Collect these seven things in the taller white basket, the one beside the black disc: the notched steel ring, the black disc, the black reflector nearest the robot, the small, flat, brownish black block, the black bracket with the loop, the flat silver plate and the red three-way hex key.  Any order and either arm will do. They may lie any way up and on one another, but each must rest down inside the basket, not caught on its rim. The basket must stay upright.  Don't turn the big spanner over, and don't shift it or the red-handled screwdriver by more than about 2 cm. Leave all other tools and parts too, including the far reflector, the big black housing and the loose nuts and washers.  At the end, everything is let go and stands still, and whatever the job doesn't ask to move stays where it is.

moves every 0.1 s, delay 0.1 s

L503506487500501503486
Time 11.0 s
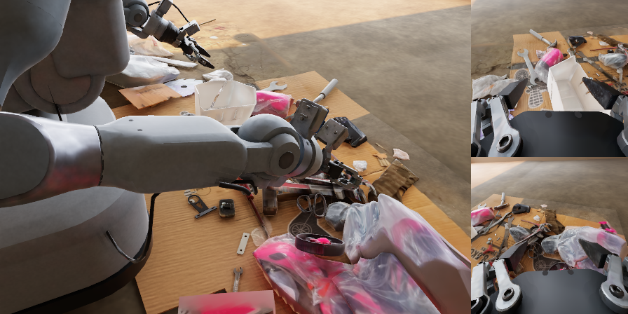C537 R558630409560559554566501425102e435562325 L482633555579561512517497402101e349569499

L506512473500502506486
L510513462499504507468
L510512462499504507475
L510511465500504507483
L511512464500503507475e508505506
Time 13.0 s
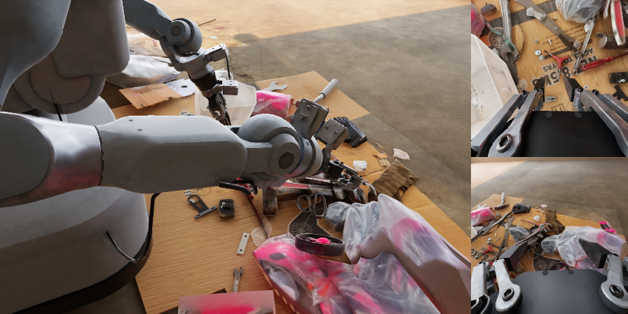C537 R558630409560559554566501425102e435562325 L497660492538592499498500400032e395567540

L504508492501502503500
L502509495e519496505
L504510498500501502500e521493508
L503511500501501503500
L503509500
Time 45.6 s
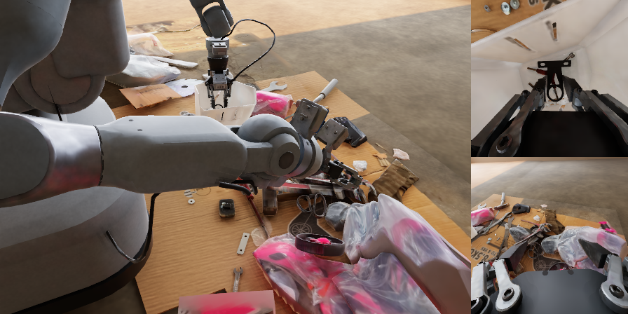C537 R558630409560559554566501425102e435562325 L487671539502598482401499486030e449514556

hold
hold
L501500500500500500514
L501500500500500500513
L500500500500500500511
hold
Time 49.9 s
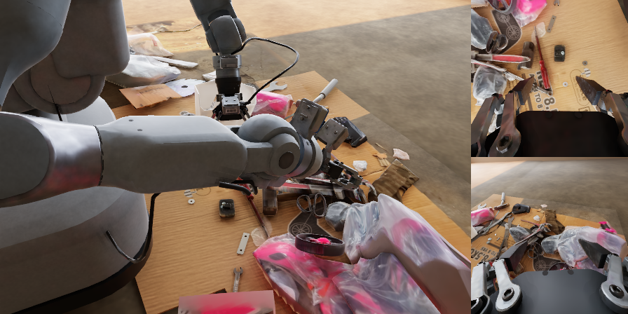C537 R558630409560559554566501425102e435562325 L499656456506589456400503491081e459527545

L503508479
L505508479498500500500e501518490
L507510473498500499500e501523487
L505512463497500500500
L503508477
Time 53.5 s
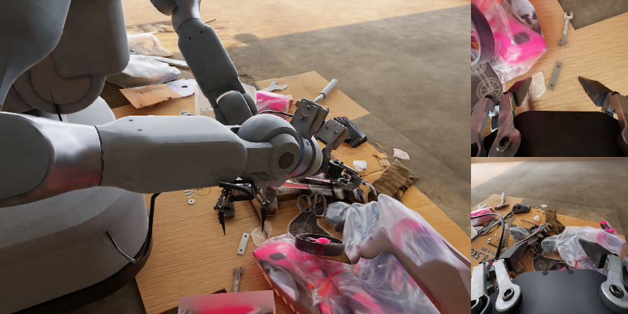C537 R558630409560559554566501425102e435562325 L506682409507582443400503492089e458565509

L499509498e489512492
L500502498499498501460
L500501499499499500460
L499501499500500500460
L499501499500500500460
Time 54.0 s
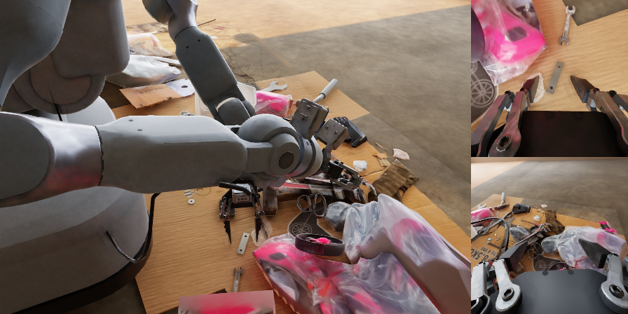C537 R558630409560559554566501425102e435562325 L506686408507582443400503492050e455568505

L500501500500500500460
L500501501500500500461
L500501500500500500477
L499500500500500500483
L499500500500500500483
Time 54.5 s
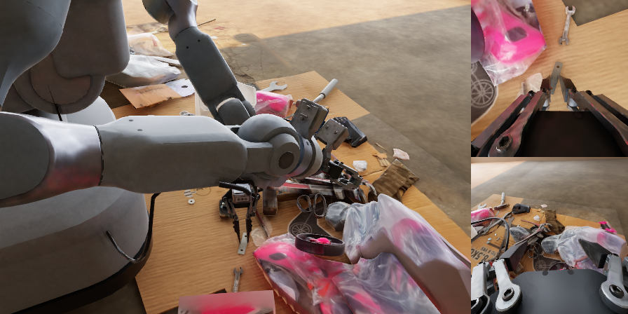C537 R558630409560559554566501425102e435562325 L506686408507582443400503492017e455568506

L499500500500500500483
L499489504
L498478508
L501469509
L502466506
L501478502e495497514
L501490498e495502504
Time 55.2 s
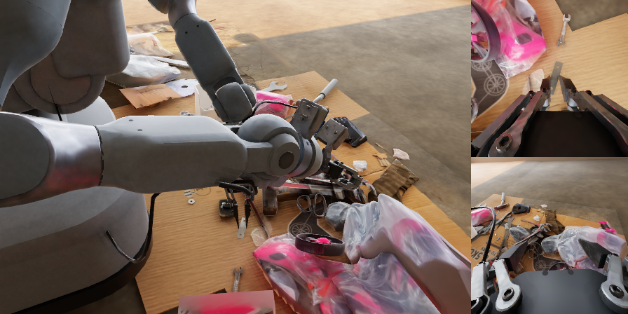C537 R558630409560559554566501425102e435562325 L506675413507582444400503492017e455565515

L499497496
L499498497
L500497498
L500498498
hold
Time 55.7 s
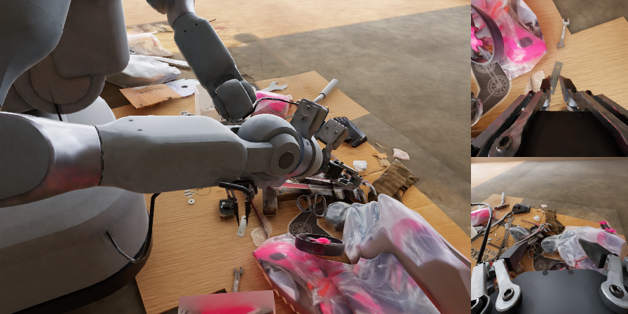C537 R558630409560559554566501425102e435562325 L505675412507582443400503492017e454565516

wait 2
L499488510501500501490
L497477520503500501490
L498469536504500500490
L494466542504501500490
L493474541504500500490e486482537
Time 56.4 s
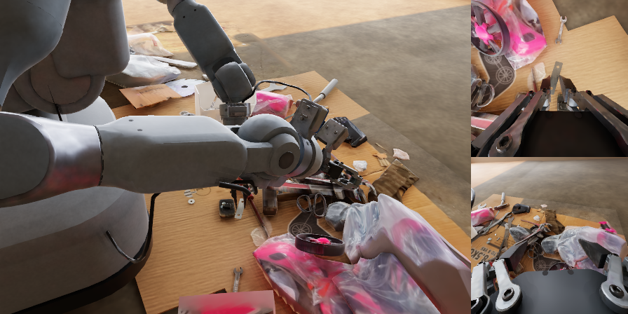C537 R558630409560559554566501425102e435562325 L503667423506585447400502491017e452560525

L494480533503501500490e486487528
L492484529502501500490
L497489521
L497489523502500500490
L494487527502500500490
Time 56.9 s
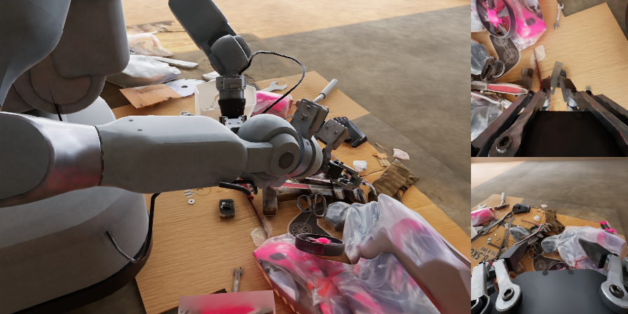C537 R558630409560559554566501425102e435562325 L500658439505587451400502492017e446552540

L495487536504500500490
L495491523
L495490520502501500490
L493489528503501501490
L494488536504500500490
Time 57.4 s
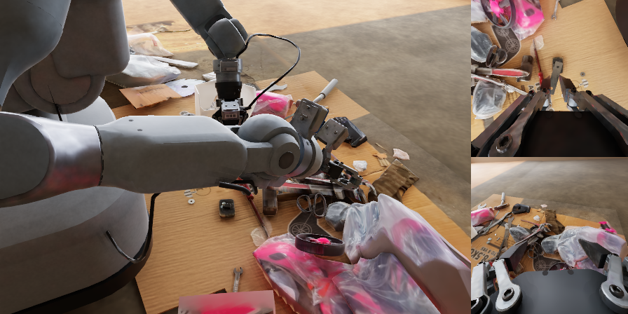C537 R558630409560559554566501425102e435562325 L498653454504590456400501492017e442545548

L496491523
L493492522502500500490
L492491528502501501490
L494490537503500501490
L497493524
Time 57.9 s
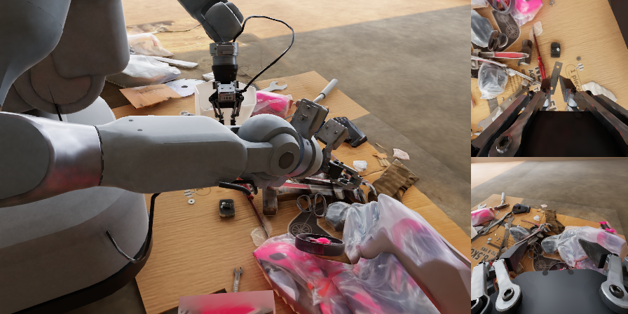C537 R558630409560559554566501425102e435562325 L495648469504591460400501492011e436538555

L495495523503501500489
L492494529503501500500
L493493538504500500500
L500500500500500500500
L500500500500500500500
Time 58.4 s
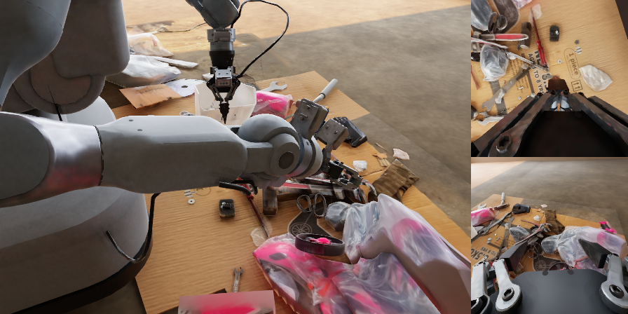C537 R558630409560559554566501425102e435562325 L494645481504593464400502492000e431532560

L497500502
L499500511
hold
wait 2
L499505500501494501514
L500509500502488503508
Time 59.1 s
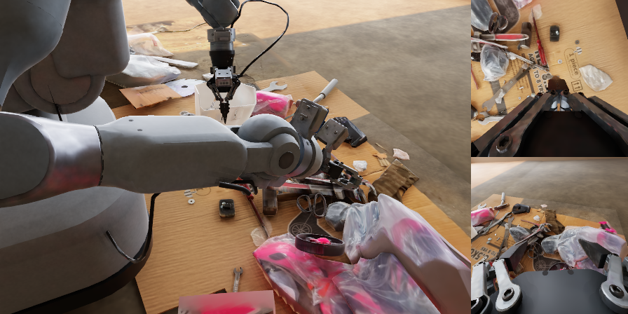C537 R558630409560559554566501425102e435562325 L494645481505593464400501490001e431532560

L499511499503485504511
L502512499503483504505
L501512499503482504512
L501513499503482504509
L501513499503482503514
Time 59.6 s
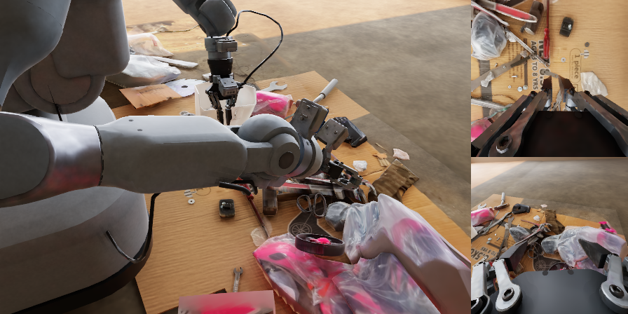C537 R558630409560559554566501425102e435562325 L493651481508596472409495459018e432537557

L501514502505483503509e540471495
L500514508506484504514e538475493
L501514508506484504509
L501515507505483504514
L500514503504482504509
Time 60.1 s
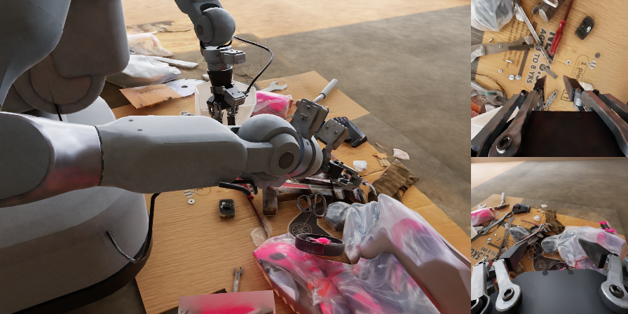C537 R558630409560559554566501425102e435562325 L494658481509598481427493431036e444532554

L500514503504482504514e513506490
L499515502504483504509e511508489
L501514502504483504514
L501514502504482504509
L502513500504482504514
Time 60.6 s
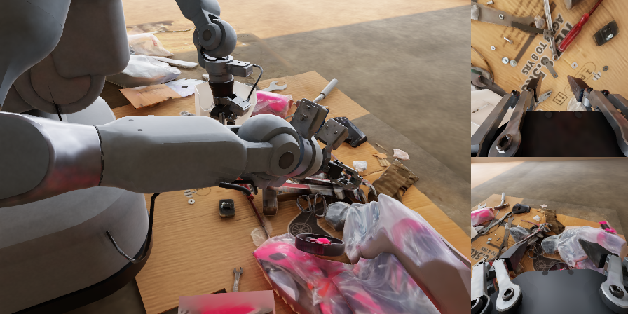C537 R558630409560559554566501425102e435562325 L493664482506599491454495411055e449536549

L502513500503482504509e514506487
L502508499502489502506e518494490
L503507506504492501509
L501508505503490502508
L501509501502489502506e513499490
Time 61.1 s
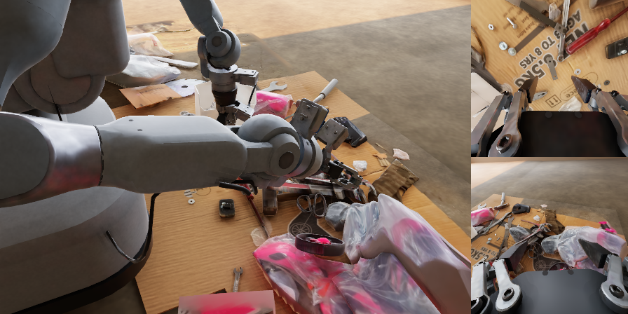C537 R558630409560559554566501425102e435562325 L493668481503600496473497404067e453539544

L502506500501493501500e516492491
L503505504503494501507
L501507505503491502507
L501507501502491502505
L501504500501495501500e506499495
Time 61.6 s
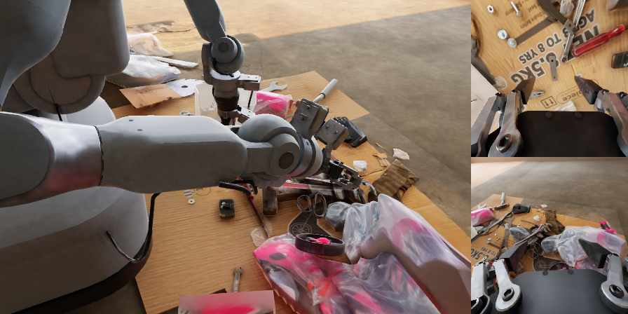C537 R558630409560559554566501425102e435562325 L493672481500600500490500401077e457539541

L502501501e506496497
L501500502
L501500502
L500501501
hold
hold
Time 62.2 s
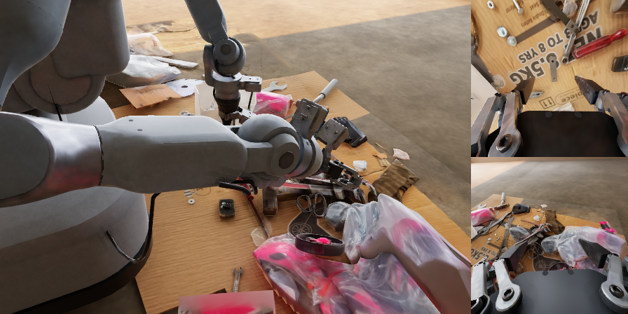C537 R558630409560559554566501425102e435562325 L494672481500600500491500400077e458539539

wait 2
L499506500500496500500
L499513500499492500500
L498518500499492500500
L499519500500493500500
L500519499500496500500
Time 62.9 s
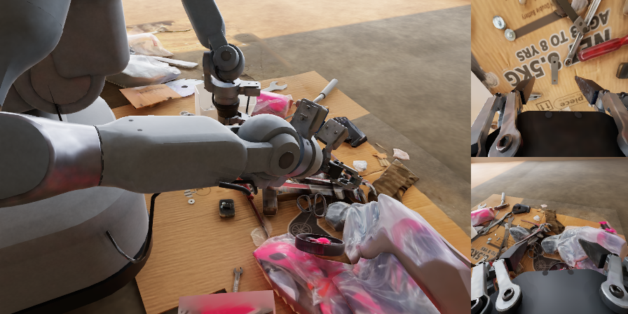C537 R558630409560559554566501425102e435562325 L493678481500600500502500400077e457543538

L500519499
L501513501
L499507502
L500502501500500500460
L500501500500500500460
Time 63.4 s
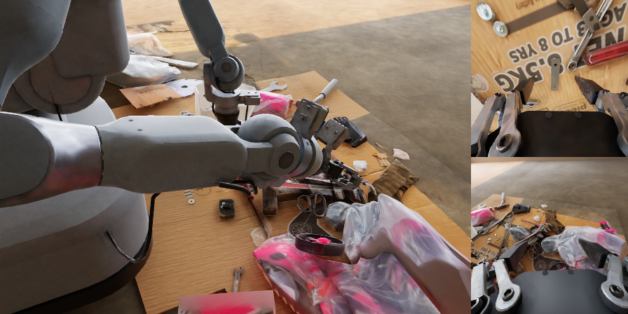C537 R558630409560559554566501425102e435562325 L493683481500600499503499400068e457546536

L500501500500500500460
L498501497499500500460
L498500496499500500461
L498499498500500500473
L499499500500500500486
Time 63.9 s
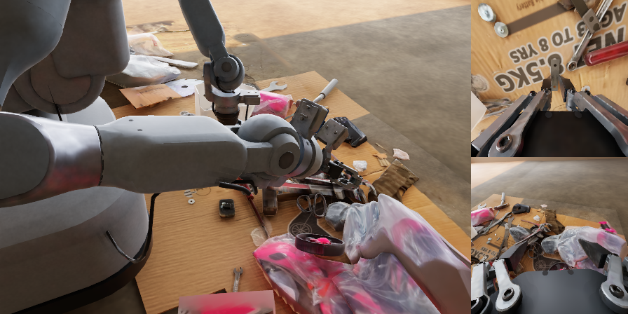C537 R558630409560559554566501425102e435562325 L493683481500600500503500400015e456546536

L499499500500500500486
L499500500500500500486
L500487500
L500475500
L503467499
L503466498
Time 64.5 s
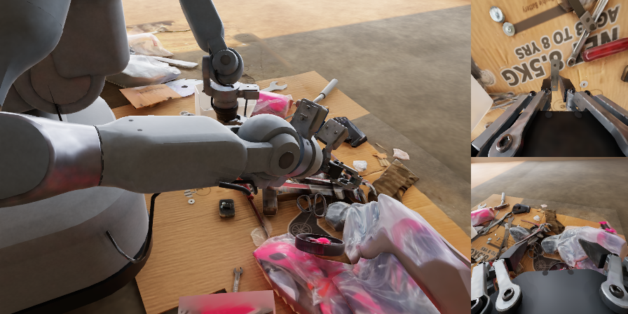C537 R558630409560559554566501425102e435562325 L493677482500600500503500400015e456543538

L501479498
L501492498
L500499498
L500499500
hold
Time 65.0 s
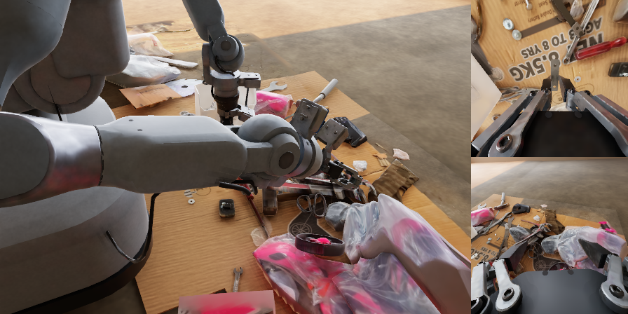C537 R558630409560559554566501425102e435562325 L493671481500600500503500400015e455537543

L500488501499505499490
L500476503499509499490
L499467515499514498490
L496464524499517497490
L493472532499516497490
L492479531498515498490e493458519
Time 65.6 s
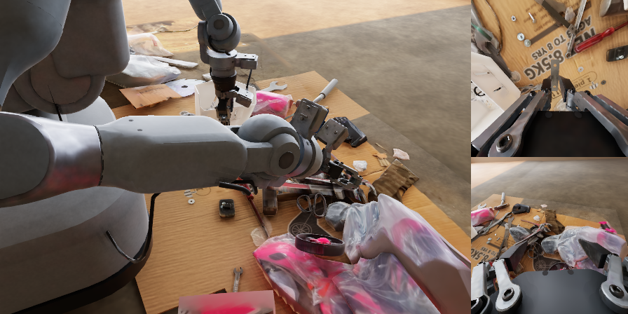C537 R558630409560559554566501425102e435562325 L492658489503600497482498402015e452528550

L492487527499512499490e500461511
L495487532501512498490
L493488533500513498490
L492490530499510499490
L492491530499511499490e497467505
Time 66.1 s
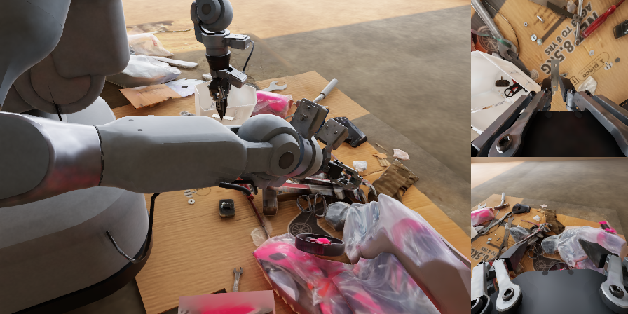C537 R558630409560559554566501425102e435562325 L489651505506600494458497409015e447511557

L492491533499513498490e499463503
L493492534501511498490
L492494534501510499490
L491495533499513499490e492478503
L493496533500511498490e494480502
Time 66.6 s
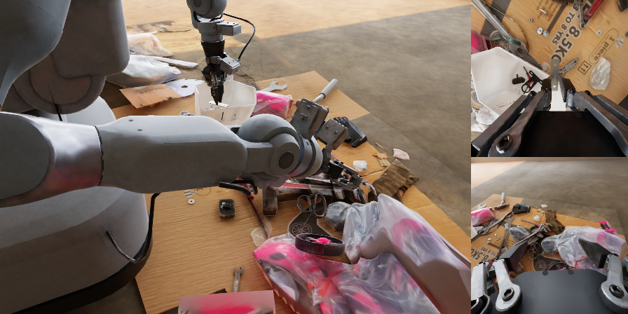C537 R558630409560559554566501425102e435562325 L486648517507599490440496420015e444500560

L493499536500510498490
L491502535499512498490
L493504535500510499490
L494514529500511499490
L497523526500513498490
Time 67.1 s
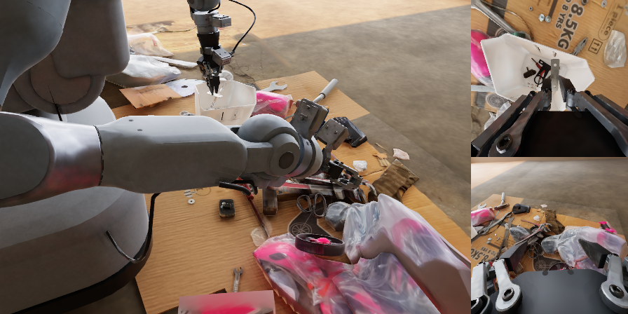C537 R558630409560559554566501425102e435562325 L484649534509599486423498436015e441495561

L494523522500510499490
L496524512500507499490e502520500
L500524504500505499490e503522499
L500523498500504500490
L501516499500503500490
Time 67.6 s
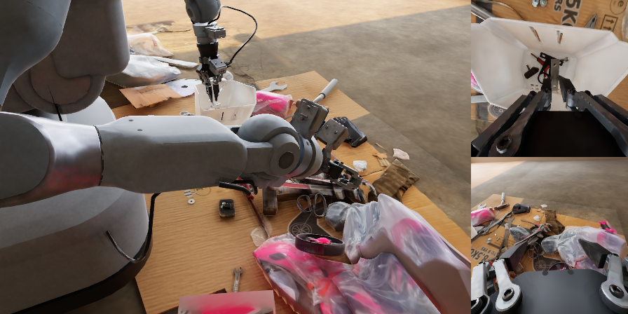C537 R558630409560559554566501425102e435562325 L482660539509598485416499446015e443502560

L502512499
L502511500
L502510499
L502509499
L501508499
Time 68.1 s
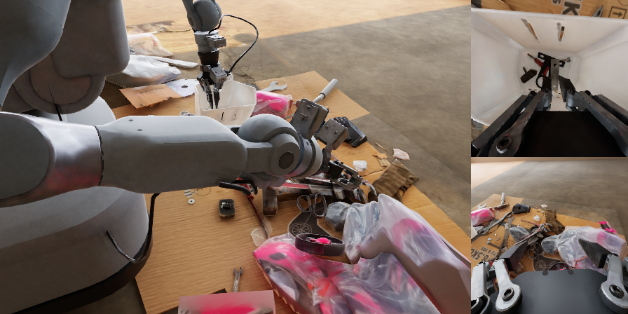C537 R558630409560559554566501425102e435562325 L482666539508598485415499448015e445507559

L501508499
L502508499
L502506499
L502503499
Le496502502
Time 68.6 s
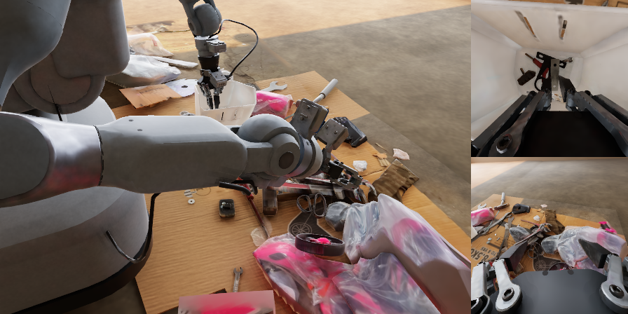C537 R558630409560559554566501425102e435562325 L483669538508598485415499448015e446510558

Le496502502
hold
hold
hold
L500500500500500500514
L500500500500500500513
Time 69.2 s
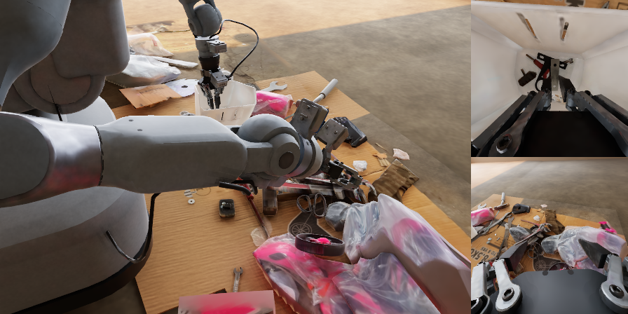C537 R558630409560559554566501425102e435562325 L483669538509598485415499448015e446511558

L500500500500500500511
hold
hold
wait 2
L499484502
L498469503
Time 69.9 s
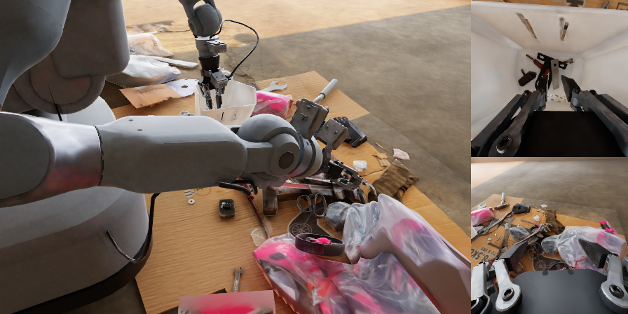C537 R558630409560559554566501425102e435562325 L483669538508598485415499448026e445509559

L500453498499502499500
L499447489498505499500
L502461476498506499509e484475507
L504478466498505499509e492491503
L504487458496504499507
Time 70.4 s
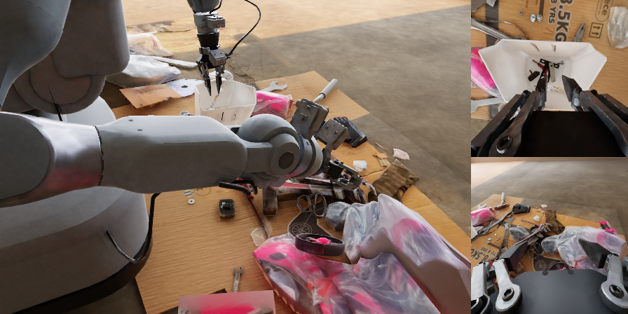C537 R558630409560559554566501425102e435562325 L483649532508598483412499453033e439496562

L503492472497503500500
L504496473498503500508
L505499469499504499508
L506499459498505499506
L502500471498504500500
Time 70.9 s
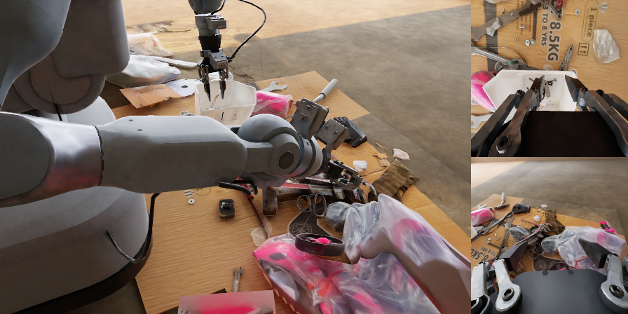C537 R558630409560559554566501425102e435562325 L485647519508597479409499458041e442496561

L503501472498504500508e505510498
L504502468498504499508e506513497
L505501459497504499506
L503501471498503500500
L503502472498503500506
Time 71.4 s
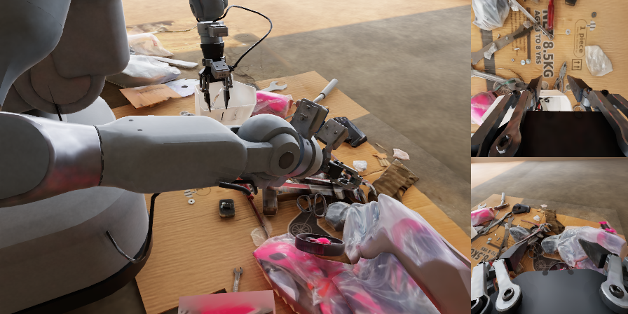C537 R558630409560559554566501425102e435562325 L488648504508597476407498464050e447501558

L504504468498504499506
L505505461498505499500
L502504473499503500500e508513494
L502505473498503500500e507515494
L503507468498504500500
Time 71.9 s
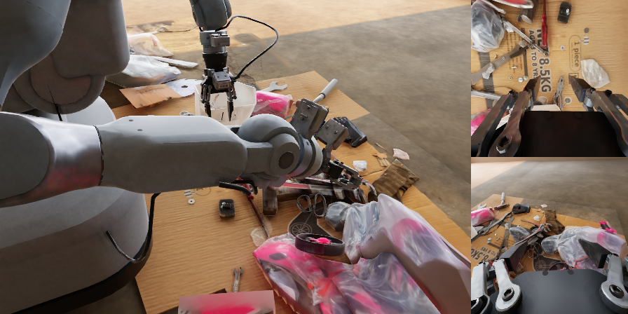C537 R558630409560559554566501425102e435562325 L489650489507596473405498470055e454507553

L505508461498505499500
L504506474498503499500
L503508476498503500500
L504510471499504500500
L505511462498505499500
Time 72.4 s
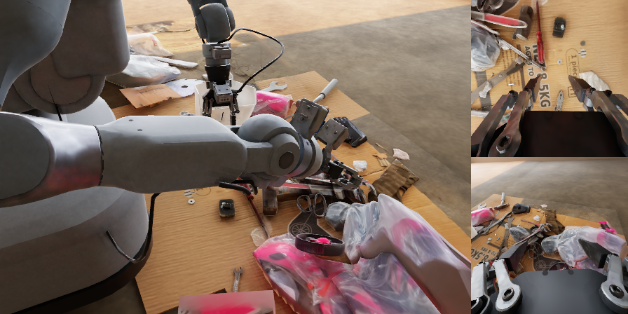C537 R558630409560559554566501425102e435562325 L492654473505595470403498477055e460513548

L503508475498503499500e508516490
L503508476498502500500e506517490
L504510470499503500500
L505512462498505499500
L503508475498503499500
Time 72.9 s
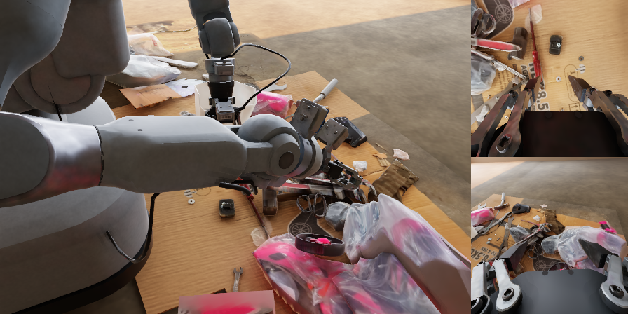C537 R558630409560559554566501425102e435562325 L493659458504594467401499484055e466522540

L503512478499503499500
L504515476499503499500
L503515472498504500500e501527486
L503513479498503500500e497525491
L503508487
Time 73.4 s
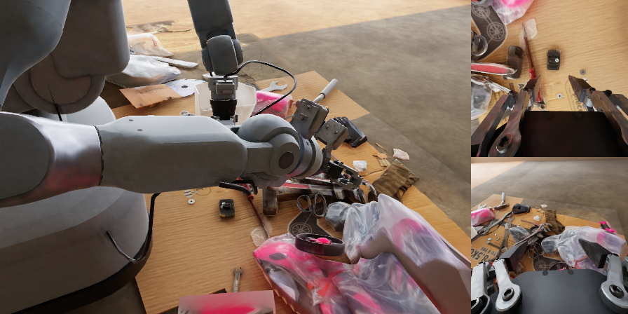C537 R558630409560559554566501425102e435562325 L495665448503593465401499489055e469530533

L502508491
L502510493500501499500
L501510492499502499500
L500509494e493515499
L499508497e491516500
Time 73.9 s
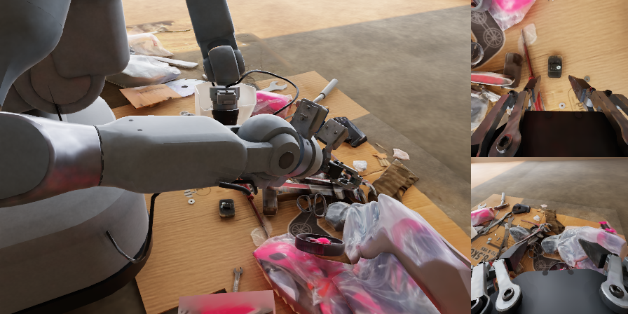C537 R558630409560559554566501425102e435562325 L496670444503593463400500492055e469536530

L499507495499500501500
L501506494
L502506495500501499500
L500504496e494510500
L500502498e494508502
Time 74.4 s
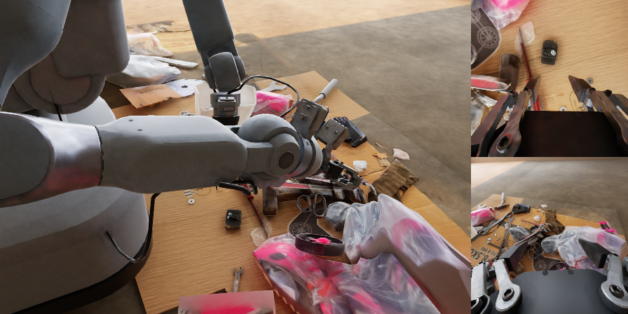C537 R558630409560559554566501425102e435562325 L496672442503593463400500493055e467540529

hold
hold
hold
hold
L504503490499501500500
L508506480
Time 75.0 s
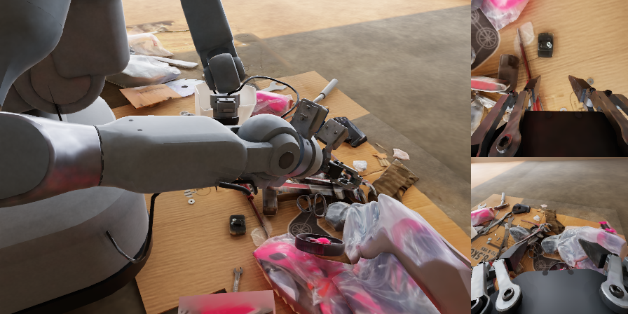C537 R558630409560559554566501425102e435562325 L496673442503593463400500493055e466542528

L512508470498502500500
L513509467498502500500e500523476
L511508477e495522483
L508510479498500501500
L508513479
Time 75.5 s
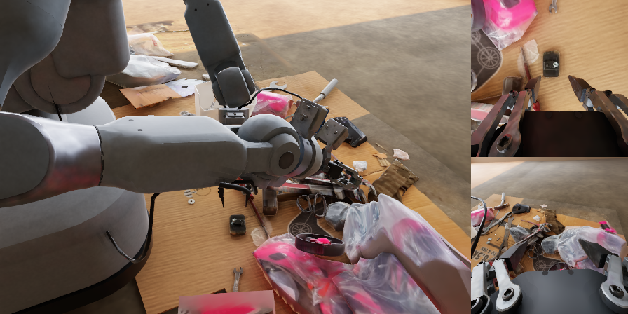C537 R558630409560559554566501425102e435562325 L501677428501592460400499496055e466551518

L507516482
L503517488e490522485
L501513496e487519494
L499506496
L501502499500500500460
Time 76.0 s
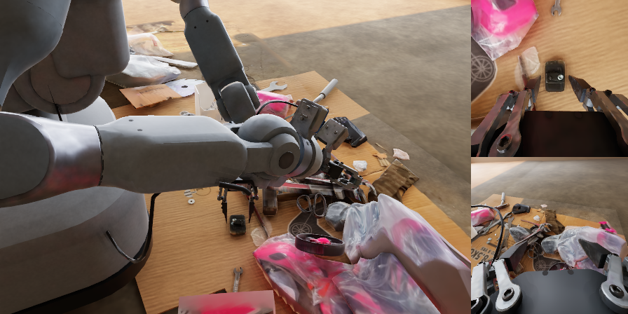C537 R558630409560559554566501425102e435562325 L503683422501591459400499497055e465557511

L501501500500500500460
L500500499500500500460
L499500499500500500461
L499500499500500500461
L500500499500500500461
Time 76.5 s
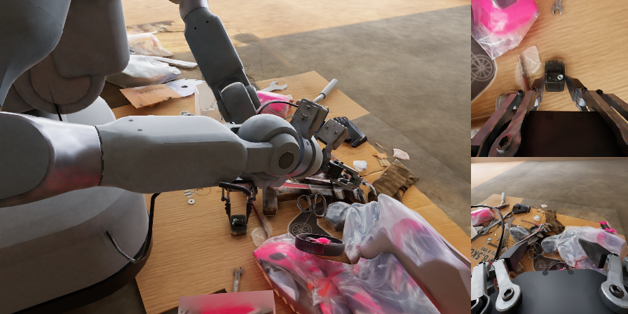C537 R558630409560559554566501425102e435562325 L503683423501591460400499497040e464557512

L500488502
L499476505
L502468508e494491525
L502468507e493493524
L500479501
